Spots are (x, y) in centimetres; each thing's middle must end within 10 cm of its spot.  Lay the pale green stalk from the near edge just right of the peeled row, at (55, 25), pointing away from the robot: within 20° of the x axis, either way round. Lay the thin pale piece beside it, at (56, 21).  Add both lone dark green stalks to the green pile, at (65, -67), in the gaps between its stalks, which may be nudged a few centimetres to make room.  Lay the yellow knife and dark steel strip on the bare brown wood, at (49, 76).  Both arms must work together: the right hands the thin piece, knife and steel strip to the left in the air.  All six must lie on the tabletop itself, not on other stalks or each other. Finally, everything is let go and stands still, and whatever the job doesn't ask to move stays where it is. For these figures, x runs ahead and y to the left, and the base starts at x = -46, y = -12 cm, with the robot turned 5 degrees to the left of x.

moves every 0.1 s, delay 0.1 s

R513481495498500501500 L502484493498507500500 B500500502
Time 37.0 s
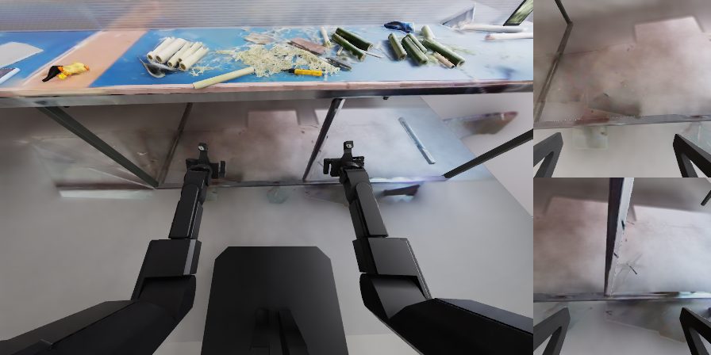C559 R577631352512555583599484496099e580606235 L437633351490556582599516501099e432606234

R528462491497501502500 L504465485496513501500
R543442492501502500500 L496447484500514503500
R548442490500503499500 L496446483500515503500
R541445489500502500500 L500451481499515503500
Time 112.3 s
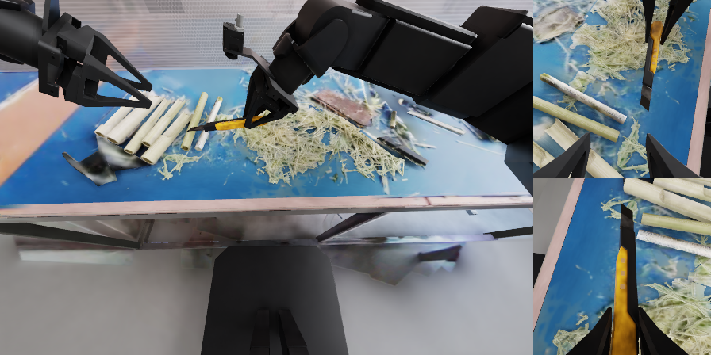C560 R489554315435575488481500598023e596524306 L450540314564574523532502405049e369513246

R472490508501496502490e471501511 L492501503499504499500
R474490511500498502490 L500512508
R475490513500497501490 L509518508
R468489513500497502490 L513523506
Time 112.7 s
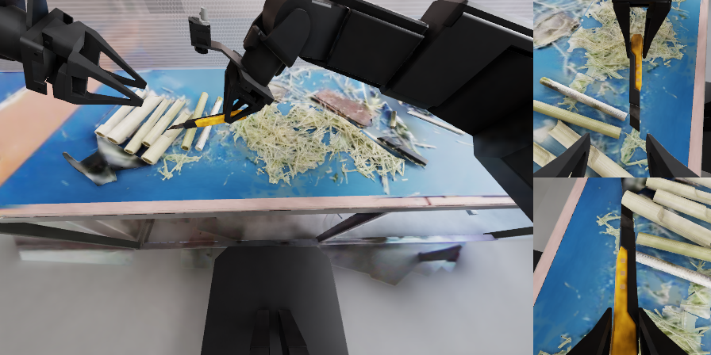C560 R478554318437576483474500597023e584524311 L448539315566572521528503404049e369514246

R471488508501496502490 L512521504
R485491507 L508517500
R494492506 L508518500
R499492502 L509520501
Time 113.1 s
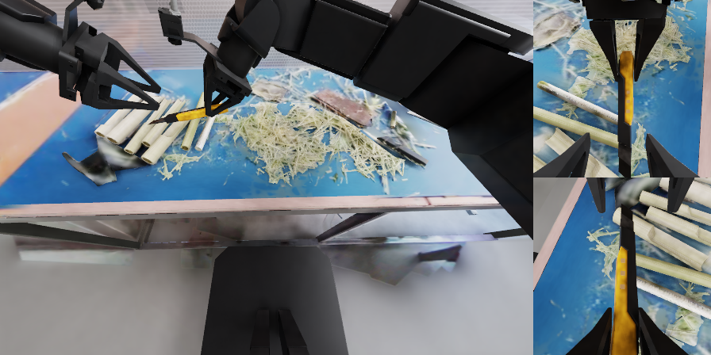C560 R470552321437575480470500596023e574523313 L451543317566572522529503404049e370515250

R499492501 L511521500497501501500
R499492501 L509519499497501501500
R499492501 L507518498497501501500
R499495500 L507518499
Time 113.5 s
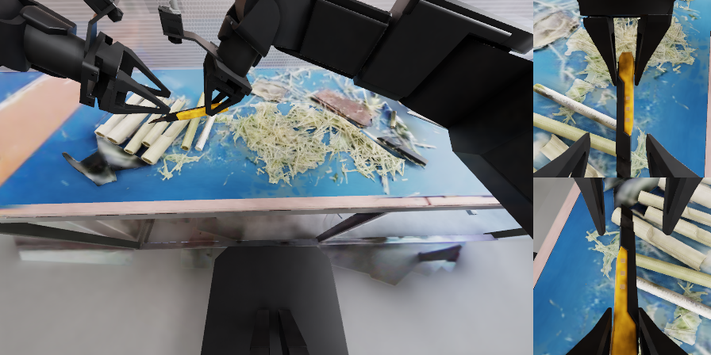C560 R470552321437575481471500596023e574522313 L454545318566572522529503404049e371516252

R499497500 L507518499497501501500
R499498499 L508517499
R499498500 L505516499
L504514498
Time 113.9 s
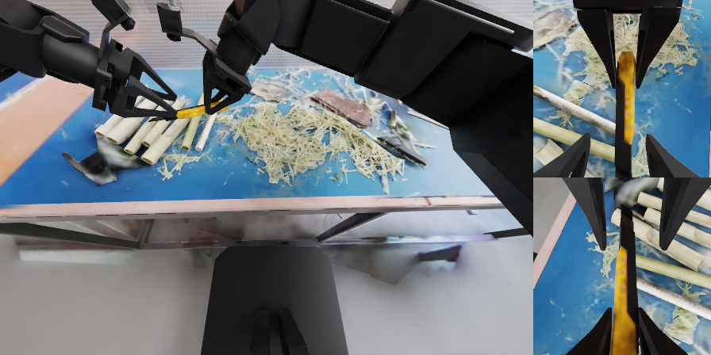C560 R470551321437575481470499596023e574522313 L456548319566572522529502404049e371517253

L502513498
L502512498
L502512498
L502512498
L502509498
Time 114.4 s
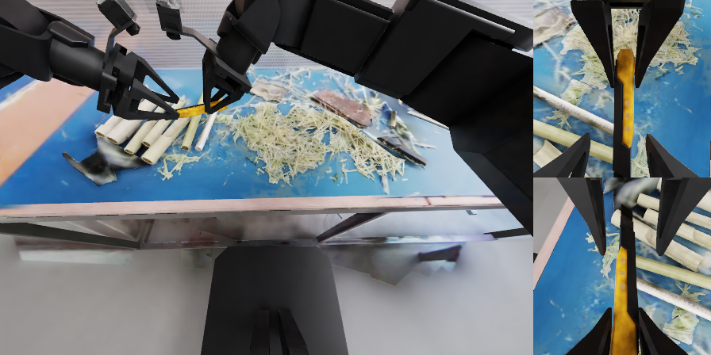C560 R470551321437575481471499596023e574522313 L457550318566573520528501404049e372518254

L501505499
L500503500
hold
hold
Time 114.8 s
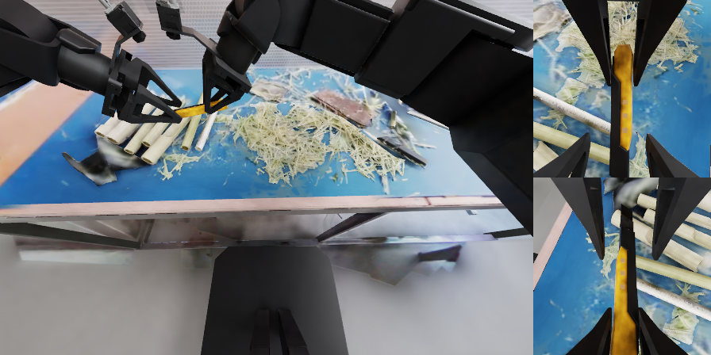C560 R470551321437575481470499596023e574522313 L457551318566573520528501404049e372518254

hold
L500501500500500500460
L500500500500500500460
L500500500500500500464
L499500501500499500481
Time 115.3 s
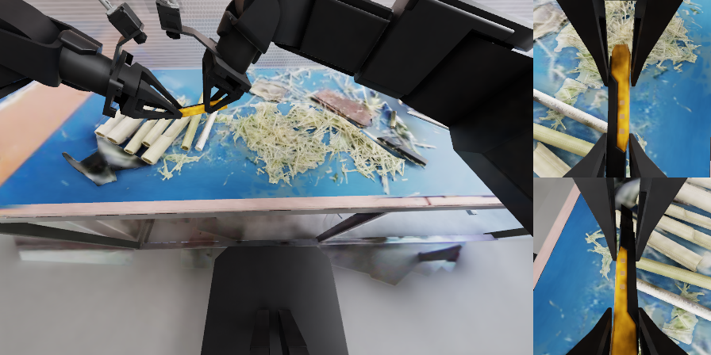C560 R470551322437575481471499596023e574522313 L457551318566573519528501404019e372518255

L499500501500500500482
L499500501500500500482
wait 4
R500501500500500500522
R500501500500500500522
R500501500500500500519
